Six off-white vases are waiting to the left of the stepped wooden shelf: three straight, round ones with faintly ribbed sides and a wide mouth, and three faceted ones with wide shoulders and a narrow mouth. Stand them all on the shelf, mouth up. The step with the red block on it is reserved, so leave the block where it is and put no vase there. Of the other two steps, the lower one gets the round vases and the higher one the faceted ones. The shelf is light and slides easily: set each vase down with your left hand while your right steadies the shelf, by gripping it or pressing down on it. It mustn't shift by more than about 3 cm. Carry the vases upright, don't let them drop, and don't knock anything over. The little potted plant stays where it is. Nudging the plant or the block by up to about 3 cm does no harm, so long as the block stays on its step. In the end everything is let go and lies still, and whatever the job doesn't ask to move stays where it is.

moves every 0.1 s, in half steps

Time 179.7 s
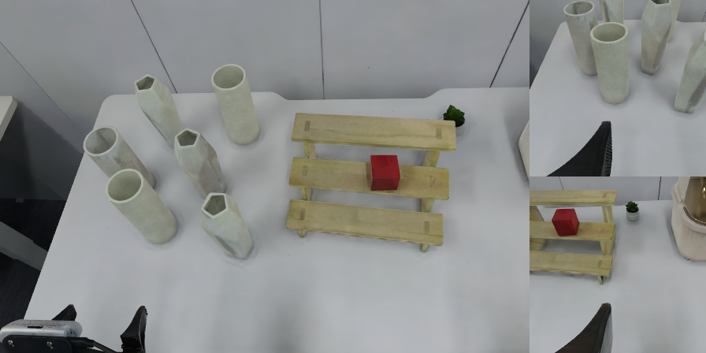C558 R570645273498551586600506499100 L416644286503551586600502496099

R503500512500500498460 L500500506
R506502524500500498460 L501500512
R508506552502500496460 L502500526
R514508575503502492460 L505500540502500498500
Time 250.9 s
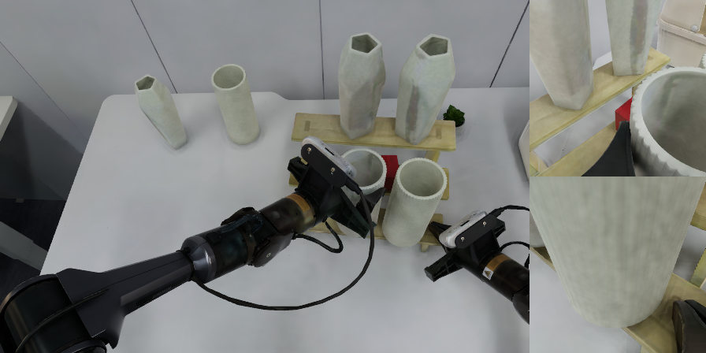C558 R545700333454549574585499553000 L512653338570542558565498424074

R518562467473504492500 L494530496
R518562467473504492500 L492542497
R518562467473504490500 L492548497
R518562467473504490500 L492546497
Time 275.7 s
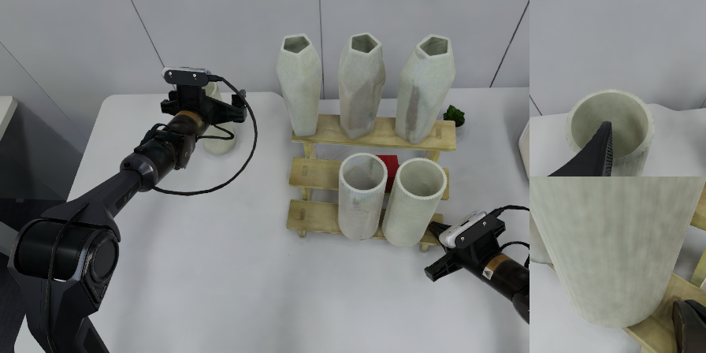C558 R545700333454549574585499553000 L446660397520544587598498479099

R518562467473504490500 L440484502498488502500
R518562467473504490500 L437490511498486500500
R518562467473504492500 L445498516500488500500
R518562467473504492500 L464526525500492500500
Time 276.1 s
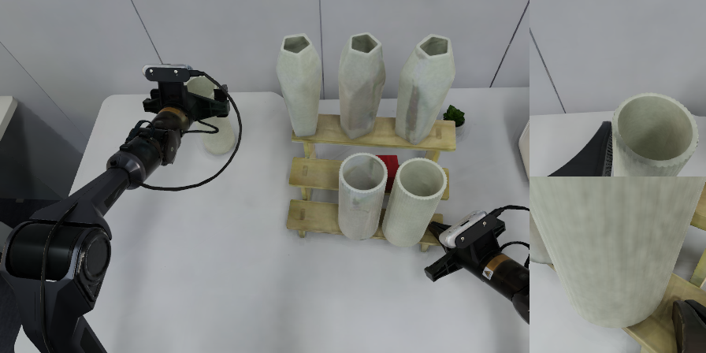C558 R545700333454549574585499553000 L437658400513544589599498486099

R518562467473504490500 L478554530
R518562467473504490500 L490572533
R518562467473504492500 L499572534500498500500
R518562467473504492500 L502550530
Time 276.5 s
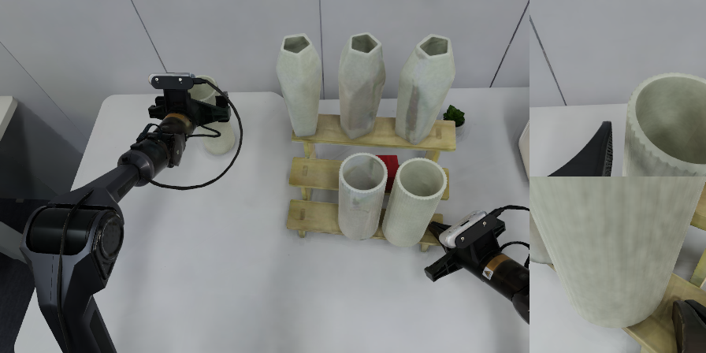C558 R545700333454549574585499553000 L436670405512545588599498487099

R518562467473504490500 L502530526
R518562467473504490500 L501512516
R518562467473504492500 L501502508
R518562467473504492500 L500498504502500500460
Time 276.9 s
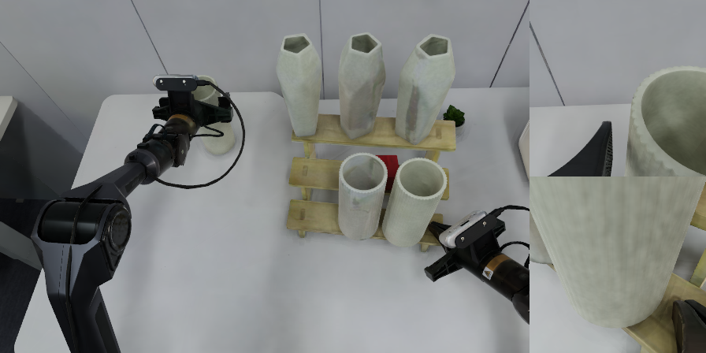C558 R545700333454549574585499553000 L436673407512545589599498488099

R518562467473504490500 L500498502502500500460
R518562467473504490500 L500500502502500500460
R518562467473504492500 L500500500500500500460
R518562467473502492500 L500500500500500500460
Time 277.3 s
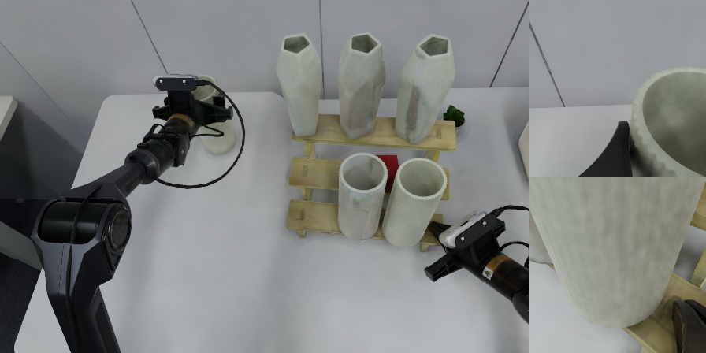C558 R545700333454549574585499553000 L436672407512544589599498488076

R518562467473504490500 L500500500500500500460
R520562466473504490500 L500488502502500500490
R518562467473504492500 L500474502
R518562467473504492500 L504444500508500499490
R518562467473504490500 L506414500512502497490
R518562467473504490500 L516398479512504497490
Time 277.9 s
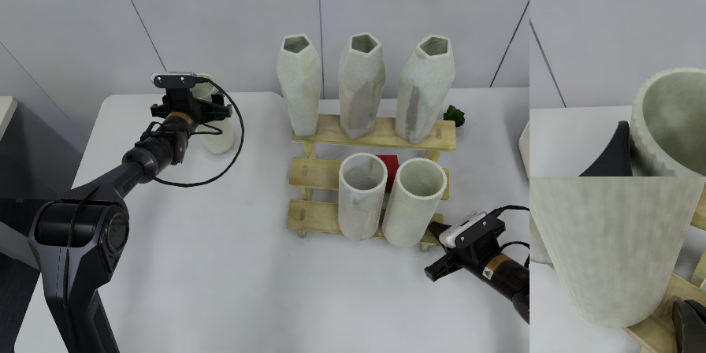C558 R545700333454549574585499553000 L436669406512544589599498488076

R518562467473504492500 L525394458512506497490
R518562467473504492500 L535414437510508499490
R518562467473504490500 L544442422506512500490
R518562467473504490500 L548458418504512500490
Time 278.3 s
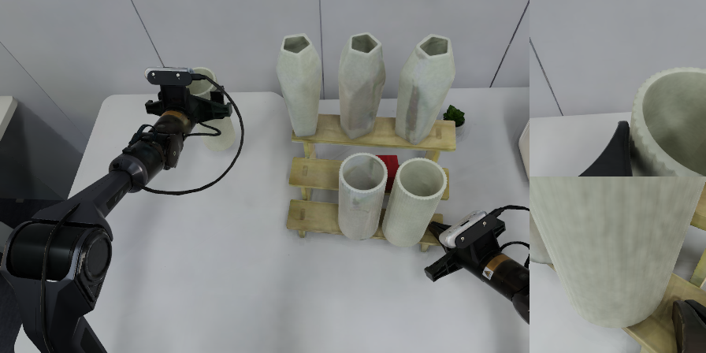C558 R545700333454549574585499553000 L440658397515542589599498484076

R518562467473504492500 L538464439504510500490
R518562467473504492500 L538460441508510499490
R518562467473504490500 L541458435508512497490
R518562467473504490500 L544458424508514497490
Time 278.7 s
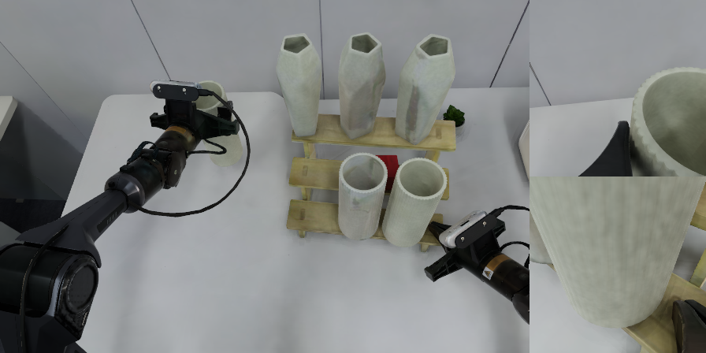C558 R545700333454549574585499553000 L445656386520544588598498479076

R517562465473504492500 L538462441508512497490
R518562467473504492500 L540464441510512497490
R518562467473504490500 L543464435510514497490
R518562467473504490500 L548466424508516497490
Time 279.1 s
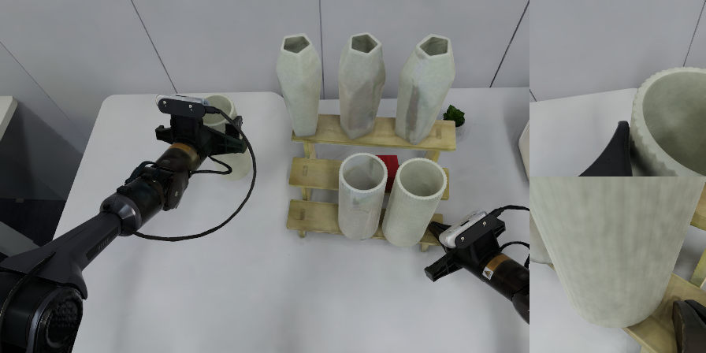C558 R545700333454549574585499553000 L450655377525543587596498473076

R518562467473504492500 L540468439508512497490
R518562467473504492500 L538468439508514497490
R518562467473504490500 L541470435508516497490
R518562467473504490500 L546470424508518497490
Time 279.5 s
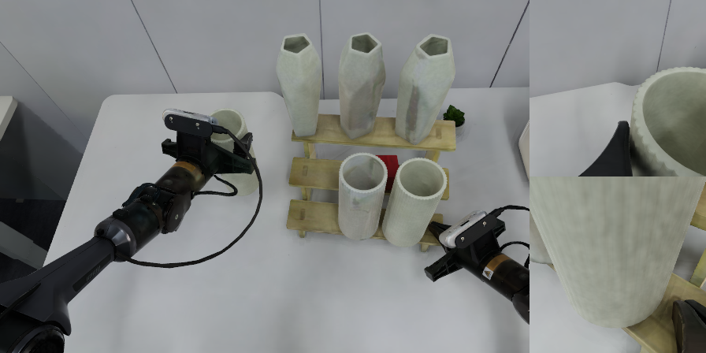C558 R545700333454549574585499553000 L455653366531543585594498466076

R518562467473504492500 L540470439508514497490
R518562467473504492500 L544472441508516497490
R520562466473504490500 L548472438506518498490
R518562467473504492500 L555474428506522498490
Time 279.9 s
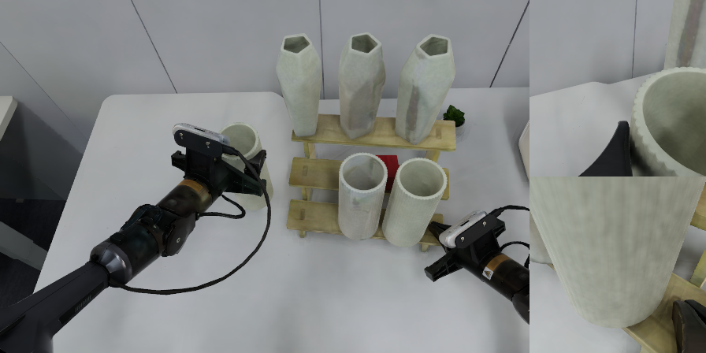C558 R545700333454549574585499553000 L463650354540542581590498457076

R518562467473504492500 L544478443504518498490
R518562467473504490500 L552484448504518498490
R518562467473504490500 L563488451502522498490
R518562467473504492500 L570488449502524500490
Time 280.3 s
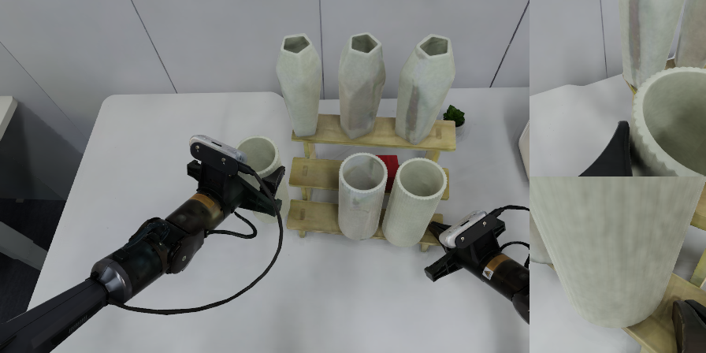C558 R545700333454549574585499553000 L472649346549542577585498447076

R518562467473504492500 L555486460502518498490
R518562467473504490500 L550486476504514498490
R518562467473504490500 L548484492504512498490
R518562467473504492500 L546484501504510498490
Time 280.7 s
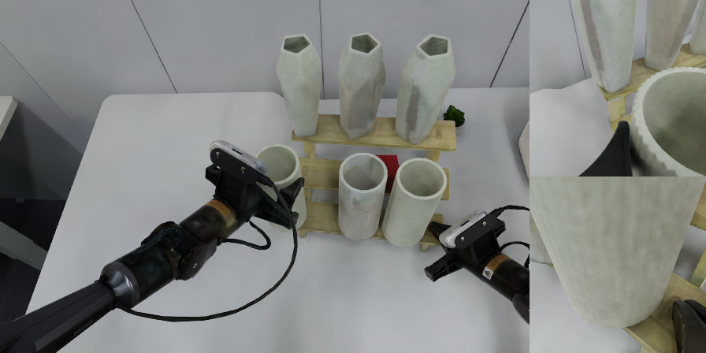C558 R545700333454549574585499553000 L479650342554542573581498441076

R518562467473504492500 L544484503506508498490
R518562467473504490500 L538484501504508498490
R518562467473504490500 L532484502504506498490
R518562467473504492500 L522482502504504496490
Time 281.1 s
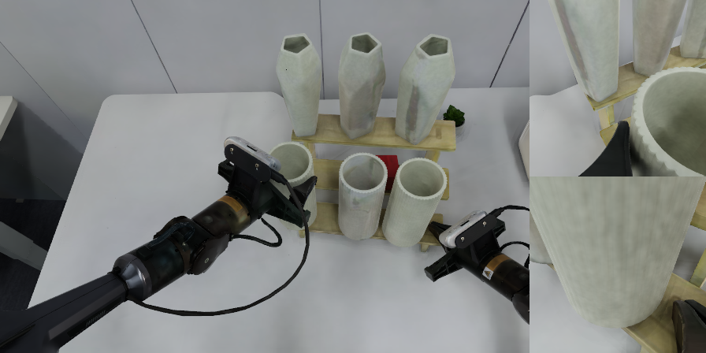C558 R545700333454549574585499553000 L484650343557542571578498438076

R518562467473504492500 L520488502504504496490
R518562467473504490500 L518494503504504496490
R518562467473504490500 L520496504504504496490
R518562467473504492500 L520492504506504496490
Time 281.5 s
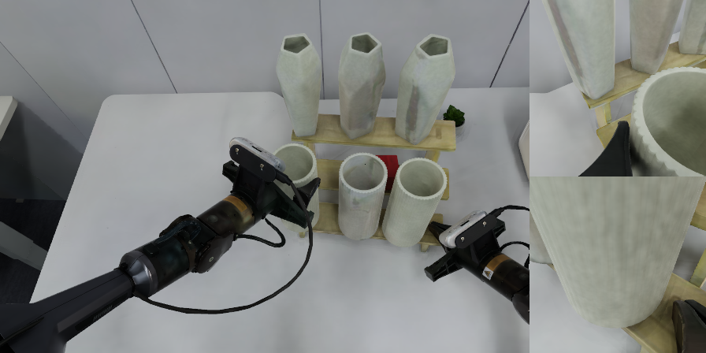C558 R545700333454549574585499553000 L486652343557544570578498437076

R518562467473504492500 L518486505506502496490
R518562467473504490500 L516480503508502493490
R518562467473504490500 L514476503508502493490
R518562467473504492500 L510476503508502493490
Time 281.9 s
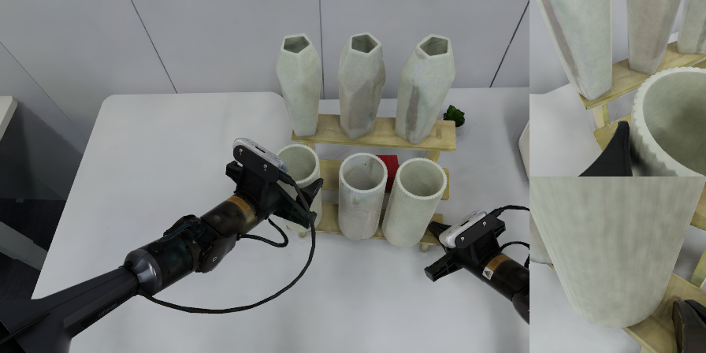C558 R545700333454549574585499553000 L487653343557543569578498437076

R518562467473504492500 L510478501506502496490
R518562467473504490500 L510480501506502496490
R520562466473504490500 L510480501506502496490
R518562467473504492500 L510480501506502496490
R518562467473504492500 L510480501506502496490
R518562467473504490500 L510480501506502496490
R518562467473504490500 L510480501506502496490
R518562467473504492500 L510480501506502496490
R518562467473504492500 L508482501506502496490
R518562467473504490500 L506486502
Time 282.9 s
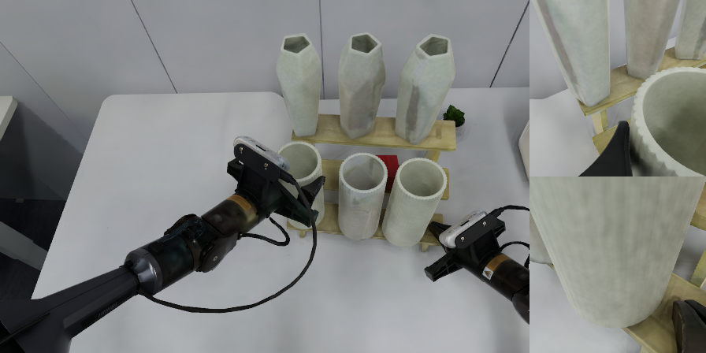C558 R545700333454549574585499553000 L488651343558541570577498436076

R518562467473504490500 L502492500
R518562467473504492500 L502494500
R518562467473504492500 L500496500
R518562467473504490500 L500496500
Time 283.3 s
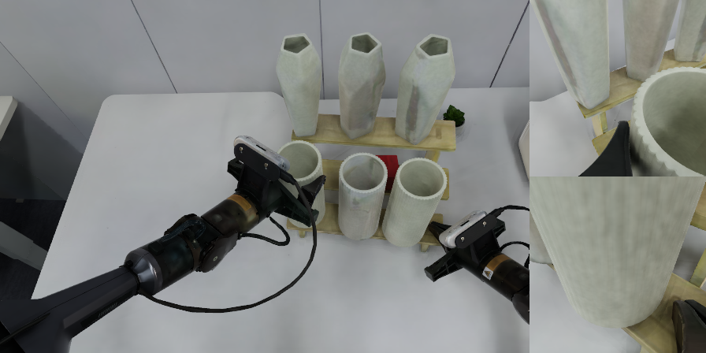C558 R545700333454549574585499553000 L488651343559541570577498436076

R518562467473504490500 L500496500
R518562467473504492500 L500496500
R518562467473504492500 L500496500
R518562467473504490500 L500496500
R520562466473504490500 L500496500
R518562467473504492500 L500496500
R518562467473504492500 L500496500
R518562467473504490500 L496508496496498500490
R518562467473504490500 L493520492492498503490
R518562467473504492500 L491534493494498502490
R518562467473504492500 L491548491494500502490
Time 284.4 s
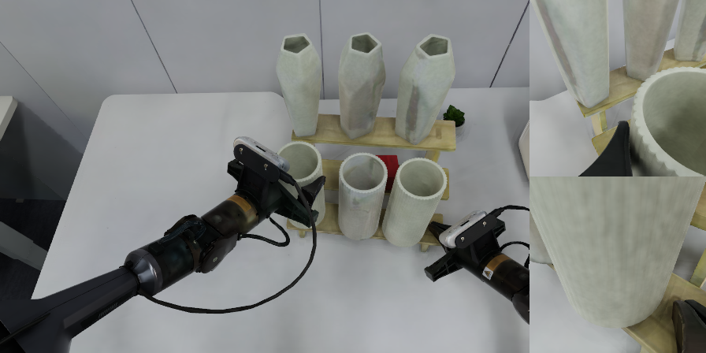C558 R545700333454549574585499553000 L488651343559541570577498436076

R518562467473504492500 L493556492
R518562467473504490500 L496556494
R520562466473504490500 L494544498
R518562467473504492500 L494536498
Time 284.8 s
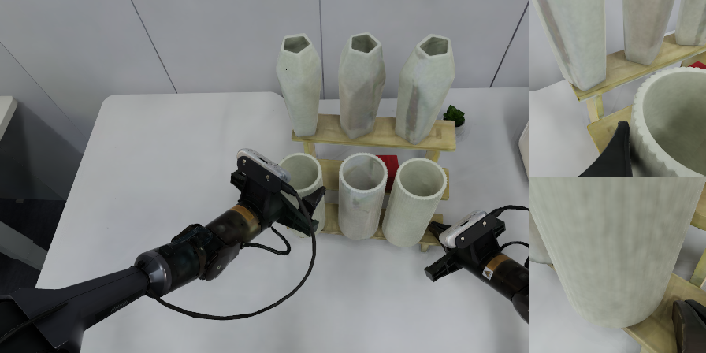C558 R545700333454549574585499553000 L488658342559542569577497436076

R518562467473504492500 L494526498498498502524
R518562467473504490500 L492522499498498504524
R518562467473504490500 L492524497496498504520
R518562467473504492500 L490530495492498507500
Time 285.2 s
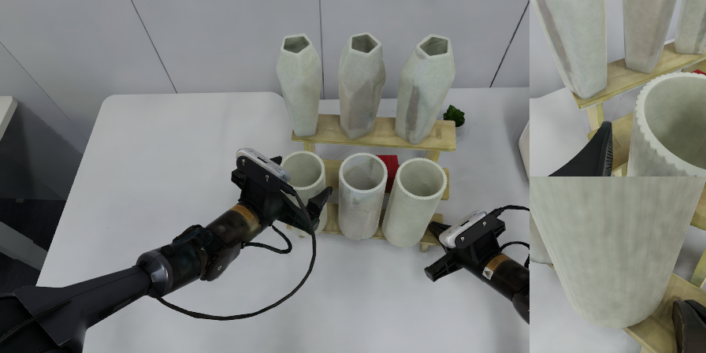C558 R545700333454549574585499553000 L488657343560538570577497436099

R518562467473504492500 L489532493492500507500
R518562467473504490500 L489534493491500509500
R518562467473504490500 L489534493491500509500
R518562467473504492500 L483530487491498509500
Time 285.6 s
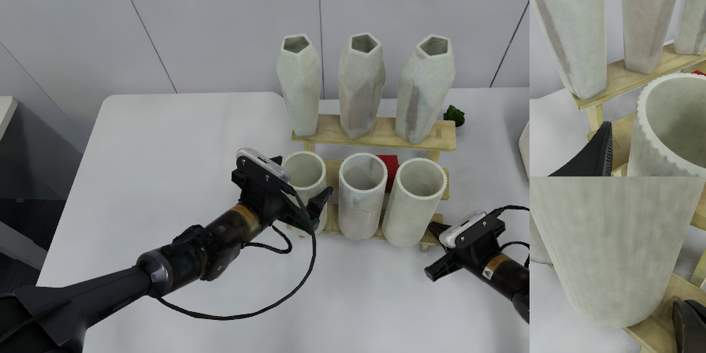C558 R545700333454549574585499553000 L488657343560538570577497436099

R518562467473504492500 L478524480491498509500
R518562467473504490500 L465510464487498513500
R518562467473504492500 L454500451485500515500
R518562467473504492500 L447492440485500515500
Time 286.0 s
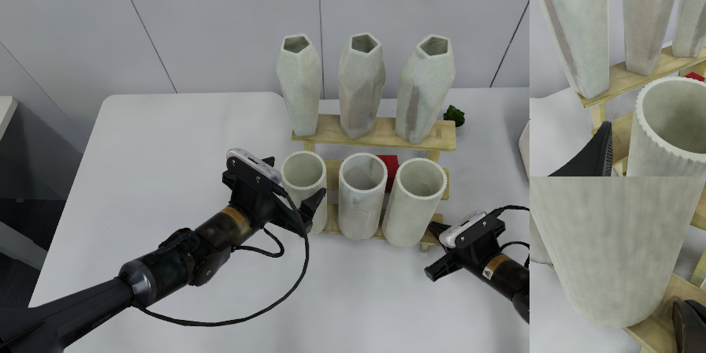C558 R545700333454549574585499553000 L485651339559539570577497436099

R518562467473504490500 L445488436487500513500
R518562467473504490500 L450494442487500513500
R518556467473504492500 L450494442487500511500
R518548469473504492500 L447494438487500511500
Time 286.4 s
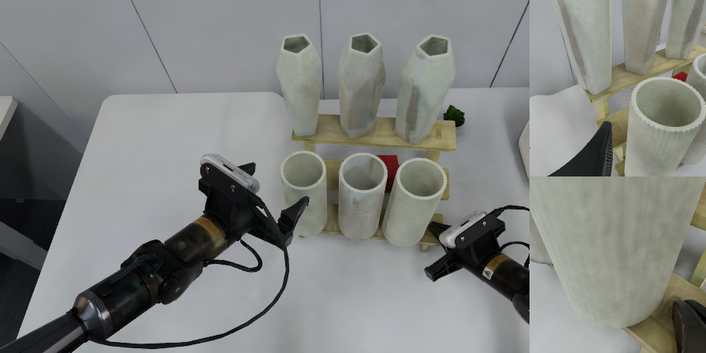C558 R545700333454549574585499553000 L479644332559540570577498436099

R516544469473504490500 L449496438487500511500
R516516471473502490500 L447500434487500511500
R512486471475502492500 L445504432487502511500
R513462463479502494500 L454518443487502511500
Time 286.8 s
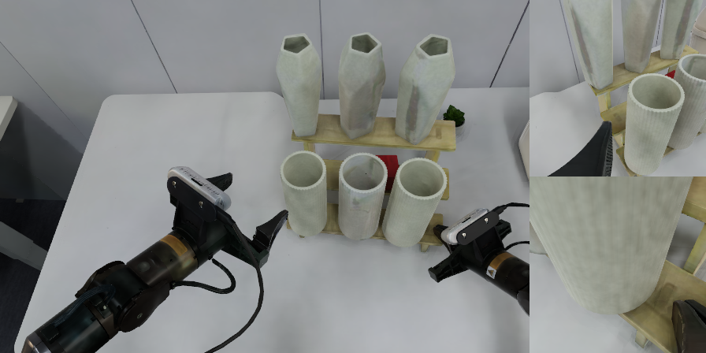C558 R548699330458558570586501551000 L471635322559539570577498436099

R509446461488500497500 L467528458487502511500
R508440467 L478536472487500511500
R506462477 L485538481489500511500
R508476473 L487540487489500509500
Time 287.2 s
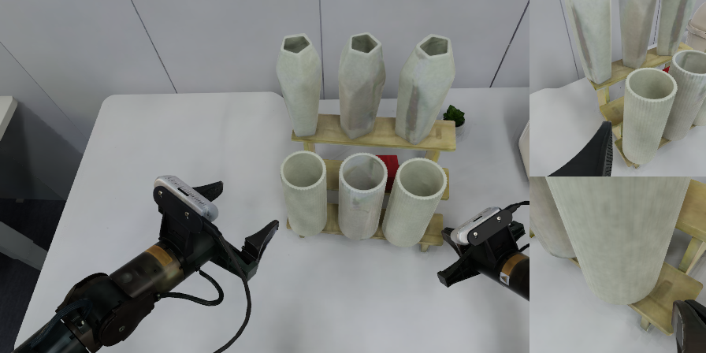C558 R548691326458560568586502551000 L468634319559540570577498436099

R508482471 L489540491489500509500
R510482471 L491540491489500509500
R508484473 L491538491489500509500
R506486477 L491538491489500509500
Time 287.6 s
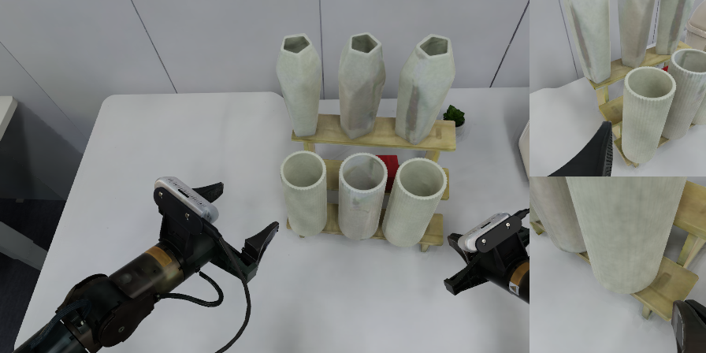C558 R549687321458560568586502552000 L468634319559540570577498436099

R507490481 L491538493489500509500
R505494488 L491538493489500509500
R505496488 L491538491489500509500
R505494486 L491538493489500509500
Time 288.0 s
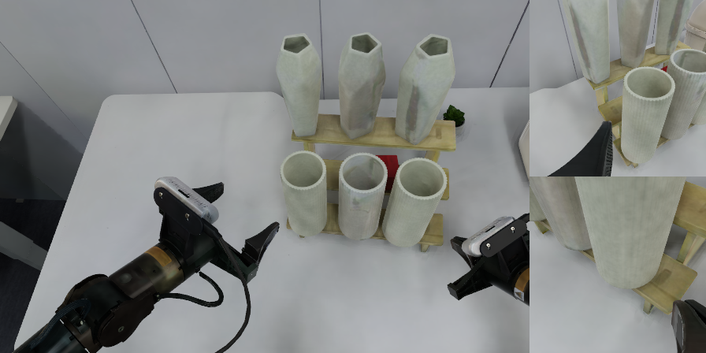C558 R550686319458560568586502552000 L468634318560540569576498435099

R507494483 L489538493489498509500
R505496486 L489538493489500509500
R503498492 L491538493489500509500
R504500496 L491538493491500511500
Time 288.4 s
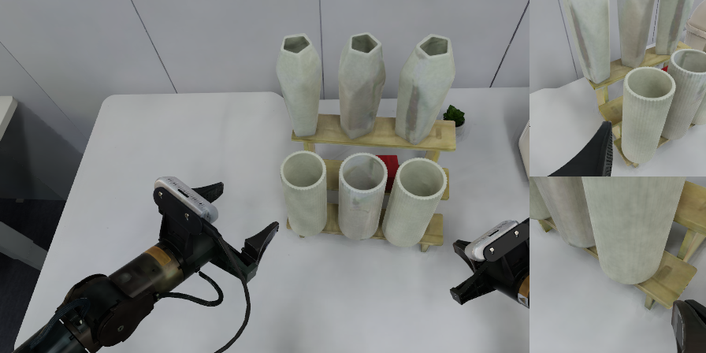C558 R550685318458560568586502552000 L468634319560540569576498435099

R504500498 L491538491489500509500
R504500498 L491538493489498509500
L491538493489498509500
L489538493489500509500
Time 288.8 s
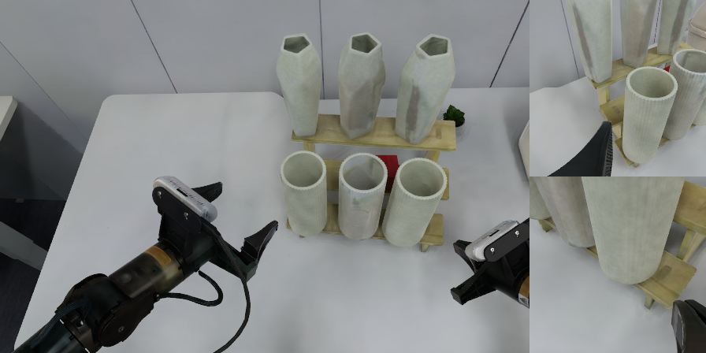C558 R550685318458560568586502552000 L468634319559540570577498436099

L491538491491500511500
L493538490489500511500
L491538491489500509500
L493538490489500509500
